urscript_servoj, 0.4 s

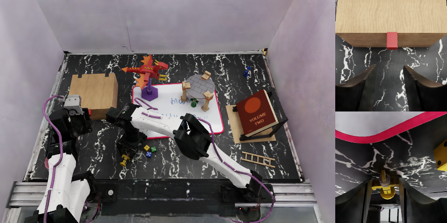R joints 64 149 132 -72 -13 90, 156 175 14, -20 9 -98, -44 -90 0, 40. L joints 14 43 22 -9 9 5, 268 348 123, 87 5 -50, 6 -100 0, 41. Camera -168 12 930, 51 -1 -86, 0 -100 1
servoj([1.1250, 2.5965, 2.2979, -1.2616, -0.2312, 1.5707]) # right
rq_move(142) # right
servoj([0.2450, 0.7560, 0.3893, -0.1588, 0.1561, 0.0921]) # left
rq_move(140) # left

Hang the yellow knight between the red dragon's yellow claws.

servoj([1.1244, 2.5851, 2.3738, -1.3467, -0.2292, 1.5679]) # right
rq_move(255) # right
rq_move(137) # left
